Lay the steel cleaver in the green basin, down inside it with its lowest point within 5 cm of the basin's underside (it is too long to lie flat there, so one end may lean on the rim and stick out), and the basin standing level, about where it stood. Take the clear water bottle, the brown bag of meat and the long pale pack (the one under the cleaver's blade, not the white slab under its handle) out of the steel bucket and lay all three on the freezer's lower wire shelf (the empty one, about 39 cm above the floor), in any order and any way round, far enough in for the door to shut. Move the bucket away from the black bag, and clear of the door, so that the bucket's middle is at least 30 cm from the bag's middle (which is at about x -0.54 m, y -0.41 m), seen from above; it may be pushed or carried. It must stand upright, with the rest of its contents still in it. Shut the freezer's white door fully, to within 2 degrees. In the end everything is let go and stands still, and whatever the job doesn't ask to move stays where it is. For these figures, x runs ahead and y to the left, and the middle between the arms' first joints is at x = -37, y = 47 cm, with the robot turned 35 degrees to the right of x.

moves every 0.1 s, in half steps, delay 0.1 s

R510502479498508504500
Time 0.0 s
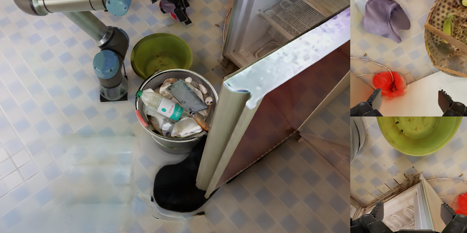C564 R517732477547588502495500600088 L507728629550587502491503600087

R534510422493526514500
R562520340488552527500
R573532263481576541500
R563540206476590548500
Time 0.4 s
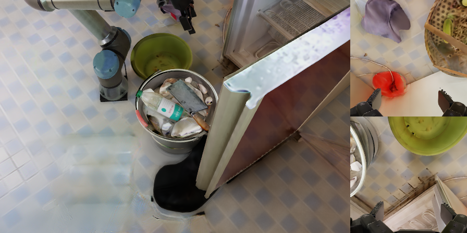C564 R524735459537592489515506599088 L507728629550587502491503600087

R535528298483560535500
R515530287481560535500
R499534269479562539500
R499530293482554533500
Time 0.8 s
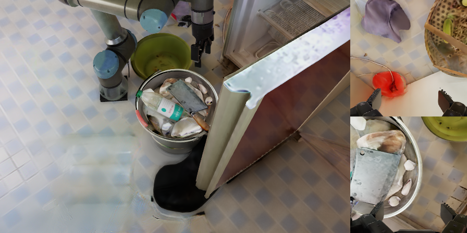C564 R531741417504595468551525582088 L507728629550587502491503600087

R483528322484544529500
R475524350486536525500
R473526344484538525500
R487512431493516512500
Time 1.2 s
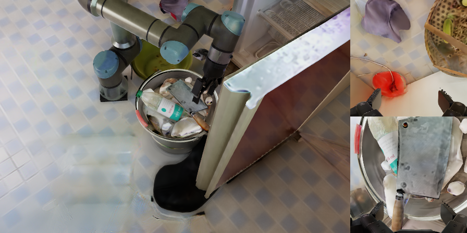C564 R527747379472588461567547558088 L507728629550587502491503600087

R497502482
hold
hold
hold
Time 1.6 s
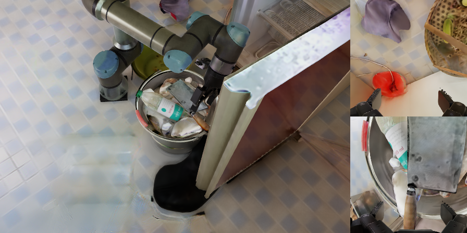C564 R527747377470587461567548556088 L507728629550587502491503600087

hold
R496510496500500500461
R493522491500500500461
R493524491500500500462
R493522489500500500478
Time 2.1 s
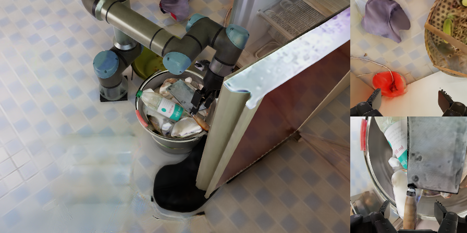C564 R526750376470587461567548556064 L507728629550587502491503600087

R491522489500500500492
R491522491
R491522491
R493522489
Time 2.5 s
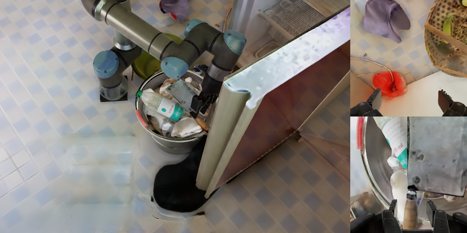C564 R525754374470587461567548556049 L507728629550587502491503600087

R491522489
R493522491
R491524491
R493520491
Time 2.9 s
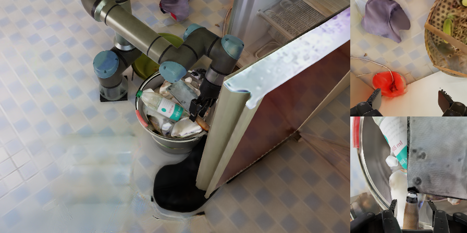C564 R523757372470587461567548556049 L507728629550587502491503600087

R494512496500498500460
R498502498500498500460
R498500500500500500460
R500500500500502500468
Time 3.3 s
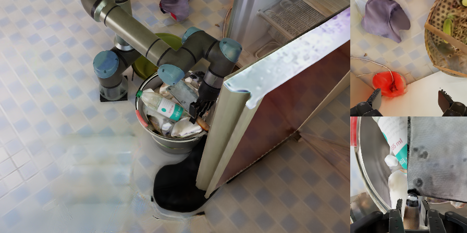C564 R523759371470587461567548557018 L507728629550587502491503600087

R500500500500500500483
R500500500500500500483
R500500500500500500483
hold
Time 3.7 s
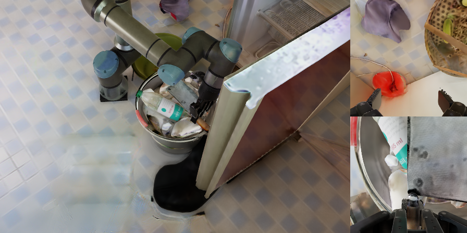C564 R523760371470587461567548557018 L507728629550587502491503600087

hold
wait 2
R500478500
R500456500
R500422500
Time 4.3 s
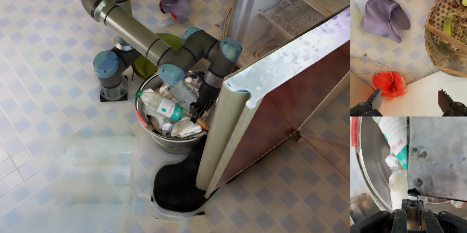C564 R523758372470587461567548557018 L507728629550587502491503600087

R500408500
R500396500
R500398500
R500398500
